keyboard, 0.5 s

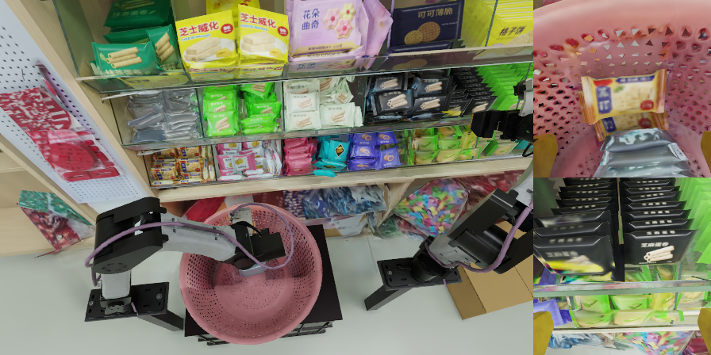R 551 544 519, -7 55 83, 100 1 8, 94. L -86 842 337, -9 79 61, 99 1 14, 94. Camera 846, -2 84 54, 100 2 0

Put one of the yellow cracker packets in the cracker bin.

L> d6 f20 w15 l1
